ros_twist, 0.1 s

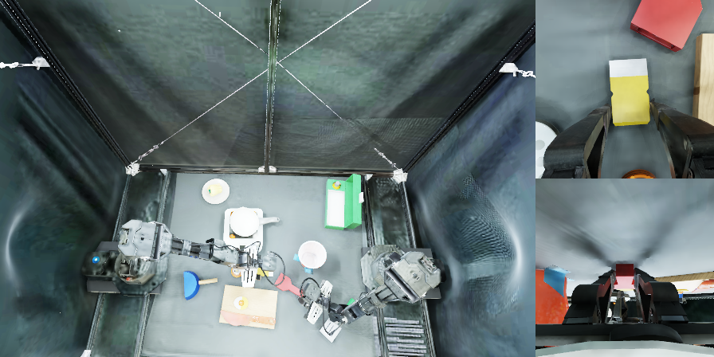R -79 -134 12, 37 64 -67, -86 52 1, 22. L -1 17 10, -3 -44 -90, -100 3 2, 35. Camera -206 16 1263, 43 -2 -90, 2 -100 3

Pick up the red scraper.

right_twist: {linear: {x: 0.000, y: 0.000, z: 0.000}, angular: {x: 0.00, y: 0.01, z: -0.03}}
right_gripper: {position: 0.000}
left_twist: {linear: {x: -0.012, y: 0.003, z: -0.002}, angular: {x: 0.01, y: 0.00, z: 0.67}}
left_gripper: {position: 0.000}
